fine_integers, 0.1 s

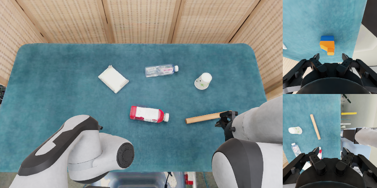R 327 -247 309, -2 2 -100, -100 0 2, 85. L 316 243 110, 17 62 -77, -97 26 0, 85. Camera 253 2 870, 35 2 -94, 7 -100 1
32682,-24654,30860,22173,-22240,-494,8494,31640,24339,10962,-15391,20069,5562,8495

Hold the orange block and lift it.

32681,-24655,30859,22172,-22241,-495,8493,31673,24499,10591,-15383,20062,5556,8496
